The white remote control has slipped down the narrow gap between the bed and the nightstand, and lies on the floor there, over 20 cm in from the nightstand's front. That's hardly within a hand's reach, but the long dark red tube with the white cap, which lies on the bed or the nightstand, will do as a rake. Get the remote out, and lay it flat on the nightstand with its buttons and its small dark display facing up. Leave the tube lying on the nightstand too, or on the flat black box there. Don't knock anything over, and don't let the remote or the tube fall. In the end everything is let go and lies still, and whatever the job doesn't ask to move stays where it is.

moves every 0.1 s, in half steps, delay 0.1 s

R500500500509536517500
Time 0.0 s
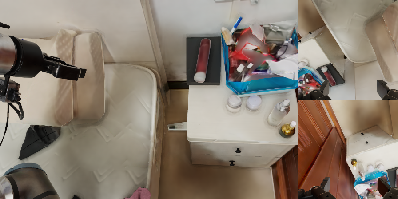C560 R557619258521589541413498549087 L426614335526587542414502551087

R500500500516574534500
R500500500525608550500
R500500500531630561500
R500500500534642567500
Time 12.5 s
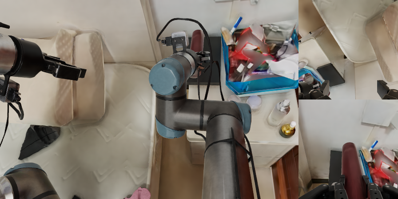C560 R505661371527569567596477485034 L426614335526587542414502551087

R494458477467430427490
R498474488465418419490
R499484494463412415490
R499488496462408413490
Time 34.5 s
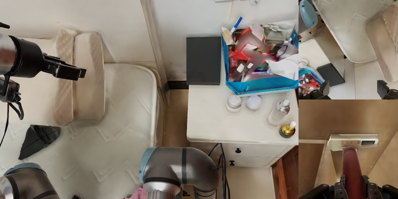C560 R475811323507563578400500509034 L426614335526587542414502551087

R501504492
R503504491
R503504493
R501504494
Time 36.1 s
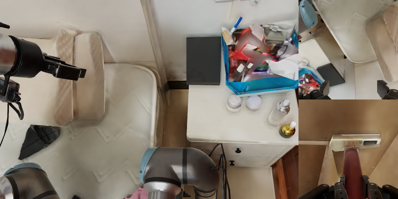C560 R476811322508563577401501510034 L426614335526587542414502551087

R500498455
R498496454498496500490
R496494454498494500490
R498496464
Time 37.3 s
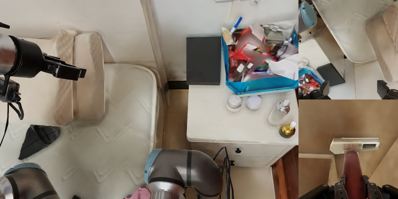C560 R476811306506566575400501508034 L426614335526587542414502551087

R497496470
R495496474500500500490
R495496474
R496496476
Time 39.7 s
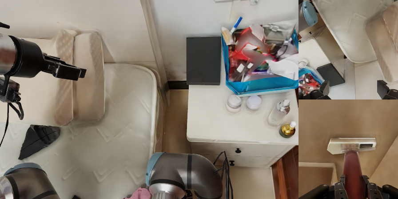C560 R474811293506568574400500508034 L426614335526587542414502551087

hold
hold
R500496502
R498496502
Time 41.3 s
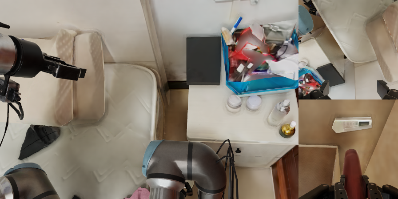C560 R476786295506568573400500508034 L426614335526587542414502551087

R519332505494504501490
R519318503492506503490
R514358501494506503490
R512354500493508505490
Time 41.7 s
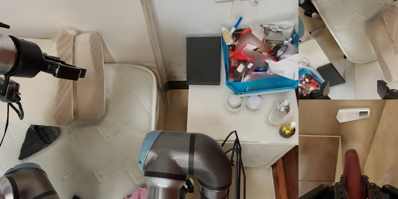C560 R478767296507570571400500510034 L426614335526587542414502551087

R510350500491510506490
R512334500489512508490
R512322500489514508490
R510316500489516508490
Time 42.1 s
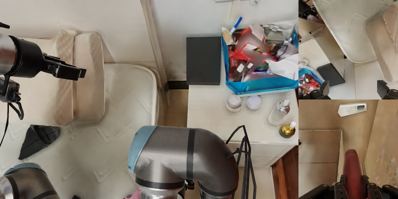C560 R479746297508573568401497514034 L426614335526587542414502551087

R508360499491512508490
R508366501491512508490
R507368503492514510490
R510358508494518511490
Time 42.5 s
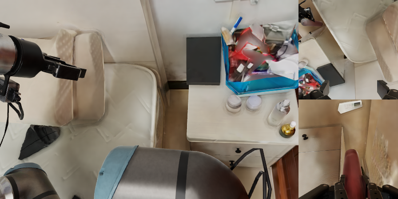C560 R480727297509575565402495520034 L426614335526587542414502551087

R511346514495520515490
R511332518497526519490
R512322522500530522490
R511360518501526518490
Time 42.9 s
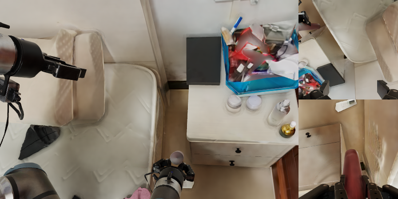C560 R481709300510577563405489529034 L426614335526587542414502551087

R512356522504530522490
R513350526507536525490
R514340534512542530490
R516330542514548534490
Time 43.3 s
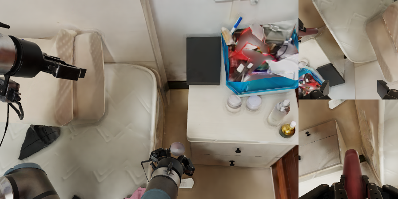C560 R482691303511577563411479541034 L426614335526587542414502551087

R516326546517550536490
R517326550517552538490
R513366538518568554490
R509408525519582570490
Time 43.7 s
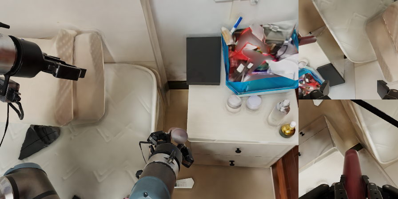C560 R484673308513575565424465555034 L426614335526587542414502551087

R504446513519596584490
R503474506521604594490
R503486504520610598490
R502494502520612602490
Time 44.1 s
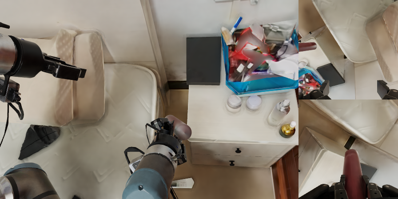C560 R485665310513573567471439573034 L426614335526587542414502551087

R502496502520614602490
R502498502521614604490
R502498502516586578490
R502498502511558553490
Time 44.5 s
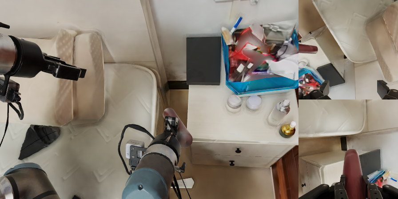C560 R485664310513574566533433567034 L426614335526587542414502551087

R502500502505534530490
R502500502503516516490
R502500502501508508490
hold
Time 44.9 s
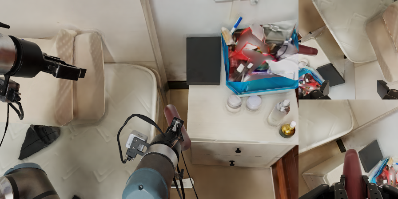C560 R485664310513573567550437560034 L426614335526587542414502551087

hold
hold
hold
hold
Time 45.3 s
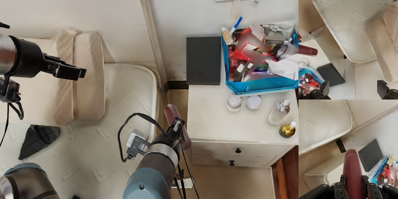C560 R485664310513573567551438559034 L426614335526587542414502551087

hold
R501498506500500500490
R505496526503506506490
R510492557508514513490
R517490595514522524490
R524488634520532533490
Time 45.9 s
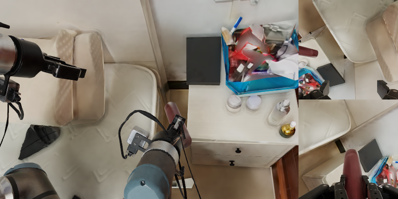C560 R486664313513573567554438557034 L426614335526587542414502551087

R534492669526538544490
R542502700532546553490
R552516720535550561490
R558534735536552567490
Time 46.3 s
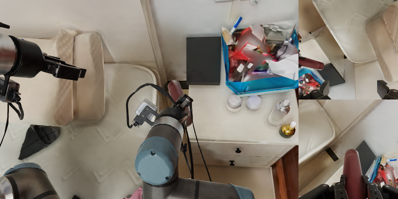C560 R489662332512568572571443542034 L426614335526587542414502551087

R565554740537552573490
R569576738538552577490
R573596727538550578490
R572614709538548578490
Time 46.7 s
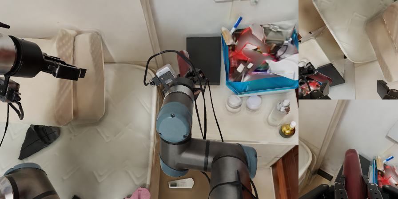C560 R498669364510558581593466513034 L426614335526587542414502551087

R570626687536544575490
R565632659535538571490
R558632632530532564490
R549622605526526556490
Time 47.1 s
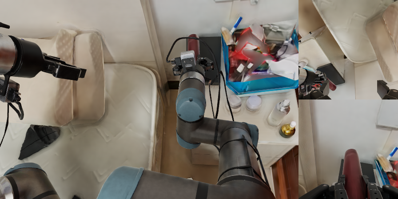C560 R505681384509549587600492495034 L426614335526587542414502551087

R538606578521520547490
R528580554516516534490
R518552533510510523490
R509532519506506513490
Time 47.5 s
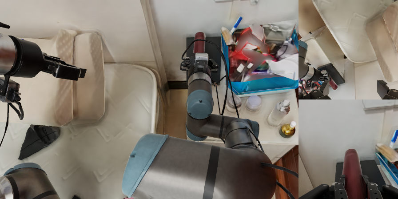C560 R510694395508543590598513486034 L426614335526587542414502551087

R506516509503502508490
R503510504
R500504500
hold
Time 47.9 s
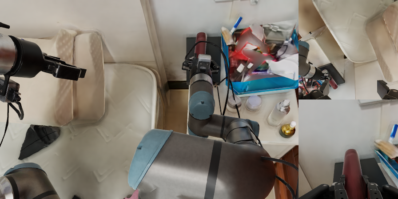C560 R511697396507541591597517484034 L426614335526587542414502551087

hold
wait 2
R500514500
R500526500
R500538500498500498490
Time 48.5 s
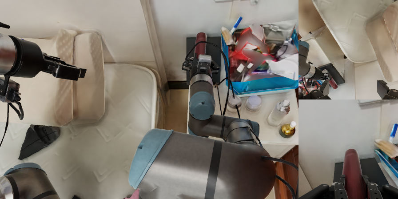C560 R511698396507541591597518484034 L426614335526587542414502551087

R500544500
R500536500498500498490
R500526500498500498532
R498514502498500500532
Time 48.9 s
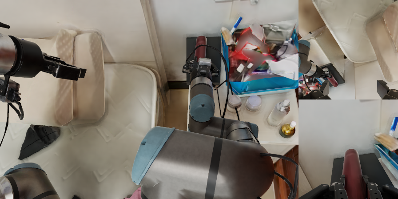C560 R511702396507542591597518484034 L426614335526587542414502551087

R498506502498500500532
R498502502500500500532
R498502502500500500527
R498500500500500500511
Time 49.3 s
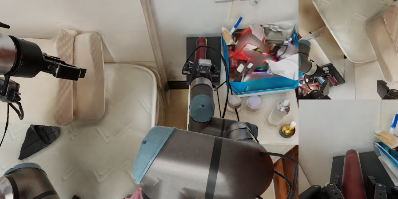C560 R511704396507542590597518484066 L426614335526587542414502551087

hold
hold
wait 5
R500458488496500499522
R498416478494498499522
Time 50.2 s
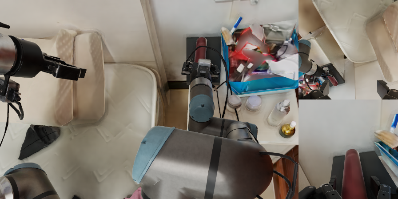C560 R511704396507543590597518484066 L426614335526587542414502551087

R492386446481496497522
R490372419469492495522
R485374393458490493509
R481378373450488491500
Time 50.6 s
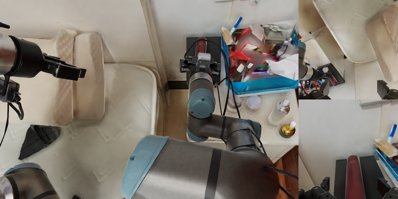C560 R510690390506550586598515484088 L426614335526587542414502551087

R480384365446488491500
R479388361443488490500
R479390361444488492500
R479392361444488492500
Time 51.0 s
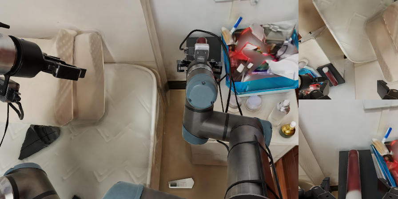C560 R508676374504568573599508487088 L426614335526587542414502551087

R479392361446488491500
R480392363446486491500
R484416397460490493500
R489440429473492495500
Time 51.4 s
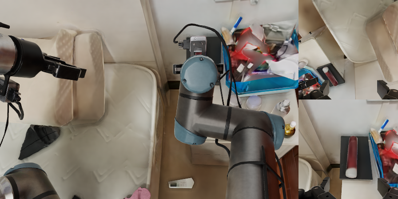C560 R506664358504583556600502490088 L426614335526587542414502551087

R493464459483496497500
R496480480491498497500
R499490492
R499494496
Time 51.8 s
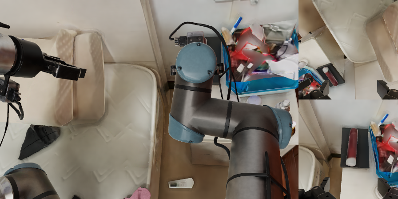C560 R505660353504587550600500492088 L426614335526587542414502551087

R500496500
hold
hold
hold
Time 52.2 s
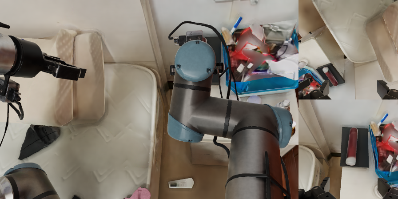C560 R505660353504587549600500492088 L426614335526587542414502551087

hold
hold
R499512496
R499542482498496500500
R495588458494492499500
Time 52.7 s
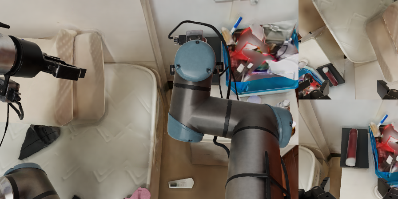C560 R505659353504587550600500492088 L426614335526587542414502551087

R491640428489488498500
R485688393485484497500
R476726354481478497500
R479684374485482497500
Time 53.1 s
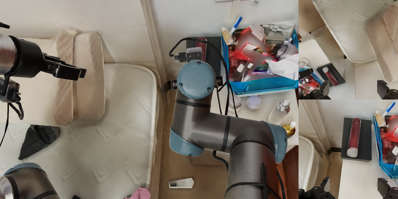C560 R504674346503588547600499497088 L426614335526587542414502551087

R470698343483480497500
R458704312481478497500
R464662344484482499500
R452670310482478499500
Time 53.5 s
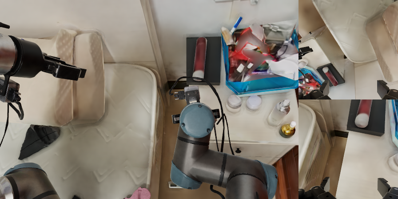C560 R500701325500592540600497507088 L426614335526587542414502551087

R441666281482476499500
R452630320486482500500
R441626293484480501500
R435614282484478501500
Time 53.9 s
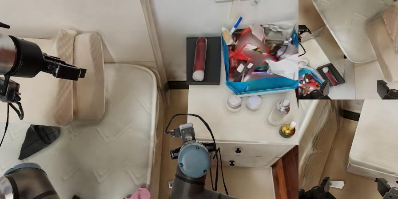C560 R494717305497594535599497515088 L426614335526587542414502551087

R446586325488484500500
R441576316488482500500
R440560324488484502500
R442548336488484502500
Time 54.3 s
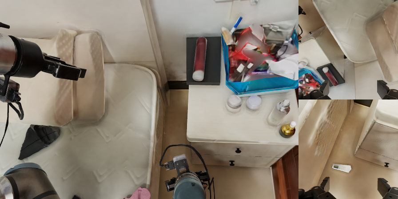C560 R487728283495595530597498522088 L426614335526587542414502551087

R454536366490488502500
R467522408494492501500
R480514445496494501500
R488508470
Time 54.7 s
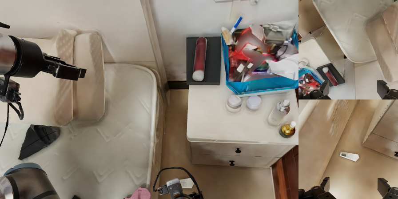C560 R482733267493596526596500528088 L426614335526587542414502551087

R495504485
R496504491
R499502494
R499502496
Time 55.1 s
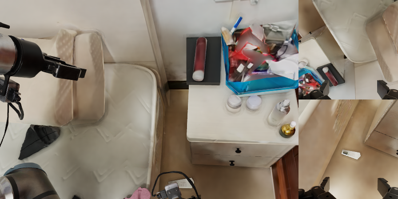C560 R481733264493597525596500529088 L426614335526587542414502551087

hold
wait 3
R501502504
R503508516498494500500
R508518531498486500500
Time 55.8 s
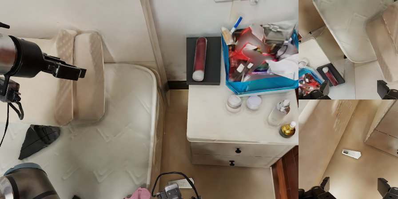C560 R481734264492597525596500529088 L426614335526587542414502551087

R511534551496474501500
R517552570496462501500
R522572588496452501500
R524594601496442503500
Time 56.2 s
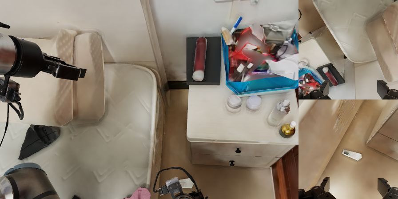C560 R482738270489597522592501540088 L426614335526587542414502551087

R526616609497434505500
R526640613497426507500
R526664613497420509500
R523686608500418510500
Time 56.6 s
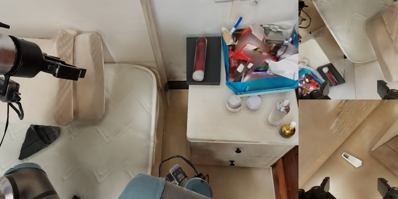C560 R485752283482597516577504564088 L426614335526587542414502551087

R519704596502416512500
R515720583504416513500
R508730566507416515500
R503736548509418515500
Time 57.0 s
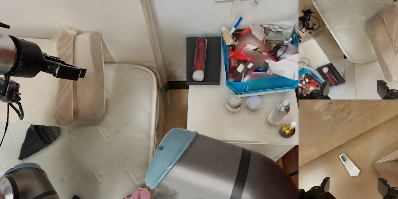C560 R487773294474596510554506584088 L426614335526587542414502551087

R495736531509422517500
R491728516511428516500
R486714502511434516500
R482694493511442516500
